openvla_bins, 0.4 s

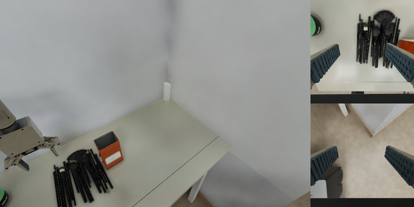R 441 620 596, 2 54 84, 100 0 -3, 76. L -375 193 494, -6 73 68, 79 -38 48, 76. Base. Head 0 39. Camera 620, 1 -78 -63

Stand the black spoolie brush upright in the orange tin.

128 128 128 128 128 128 255 128 128 128 128 128 128 255 139 139 122 128 128
